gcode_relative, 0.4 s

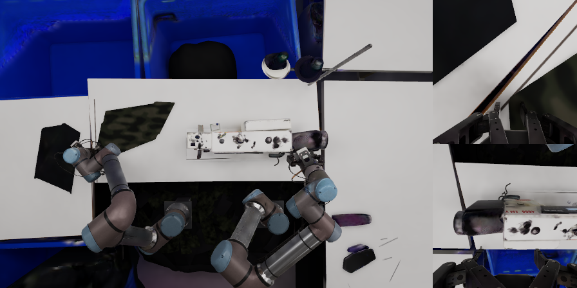R 374 -337 409, 45 3 -89, -1 100 3, 87. L 367 749 14, 0 0 -100, 69 -73 0, 37. Camera 400 56 1696, 1 -1 -100, -1 -100 1

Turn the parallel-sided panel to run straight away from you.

T2 G91 G1 X0.6 Y-1.0 Z1.8 A-0.3 B-0.2 C-0.1 S0.0
